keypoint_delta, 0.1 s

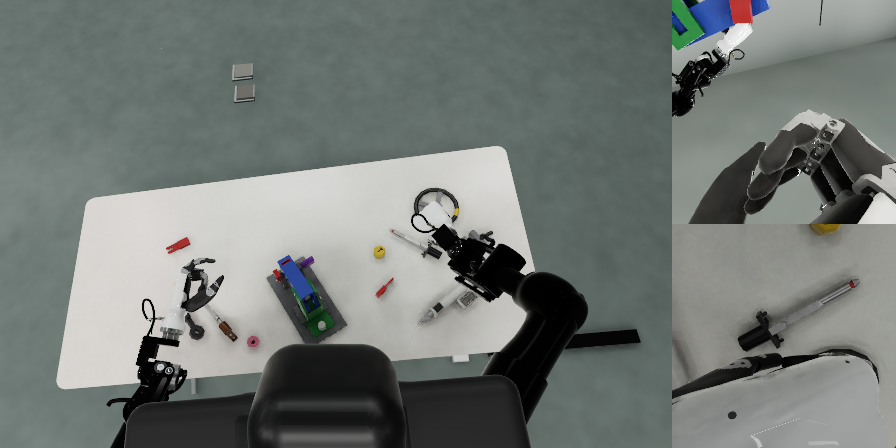R 227 1134 483, 0 100 3, -50 -3 87, 0, tips -37 136 215, -32 151 202, -40 120 159, -60 125 150, -80 130 142. L -290 1003 343, 81 -30 50, -53 -3 84, 39, tips 36 118 224, 31 172 207, 41 123 159, 61 128 151, 82 135 145. Camera 1224, -1 91 41, 100 2 0

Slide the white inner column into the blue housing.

R557529428514499502512501500t500500500i500500500m500500500l500500500 L500500500497500505502500496t500500500i500500500
